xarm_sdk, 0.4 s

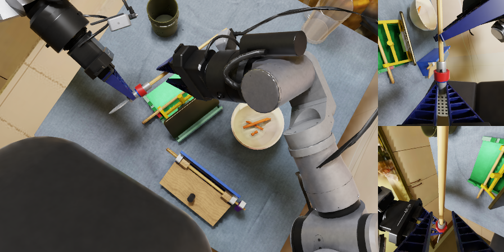R 336 104 225, -6 72 -69, -17 -69 -70, 35. L 262 144 214, -12 -89 -44, -31 -39 87, 16. Camera 167 -56 904, 14 9 -99, 52 -85 0
right.set_servo_cartesian([335.8, 104.0, 224.8, -134.7, 9.4, -4.3])
right.set_gripper_position(289)
left.set_servo_cartesian([262.4, 144.1, 213.8, 117.0, -13.1, -14.4])
left.set_gripper_position(130)

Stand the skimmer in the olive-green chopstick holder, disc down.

right.set_servo_cartesian([349.0, 98.4, 225.3, -134.5, 12.0, -1.8])
right.set_gripper_position(292)
left.set_servo_cartesian([262.4, 144.0, 213.9, 117.0, -13.2, -14.4])
left.set_gripper_position(0)
